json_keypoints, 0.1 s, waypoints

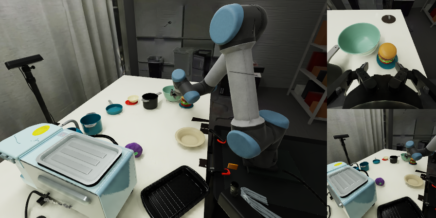R 423 -369 83, -2 -62 -79, -100 3 0, 85. Camera 298 660 608, 21 -83 -51, -97 -24 0
{"arm": {"points": [425.2, -295.2, 177.1, 475.2, -371.0, 82.7, 370.4, -367.7, 82.9]}}

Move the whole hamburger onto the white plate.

{"arm": {"points": [401.9, -291.5, 177.2, 453.9, -376.1, 91.8, 348.9, -375.6, 91.8]}}
